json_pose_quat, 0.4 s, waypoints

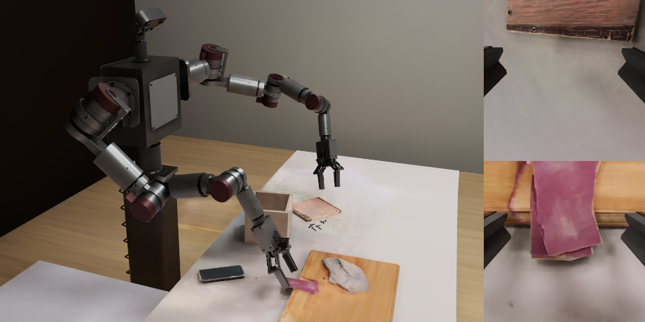R 608 -347 39, 50 -1 -86, 1 -100 1, 81. L 589 327 59, 21 -42 -88, -75 51 -42, 82. Camera 933 -1681 912, -32 88 -34, 94 34 0
{"right": {"position": [0.608, -0.347, 0.039], "rotation": [0.005, 0.966, 0.009, 0.260], "gripper": 0.081}, "left": {"position": [0.589, 0.327, 0.059], "rotation": [0.000, 0.432, -0.868, 0.244], "gripper": 0.082}}

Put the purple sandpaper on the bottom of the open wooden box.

{"right": {"position": [0.608, -0.347, 0.032], "rotation": [0.005, 0.966, 0.009, 0.259], "gripper": 0.040}, "left": {"position": [0.589, 0.326, 0.059], "gripper": 0.083}}
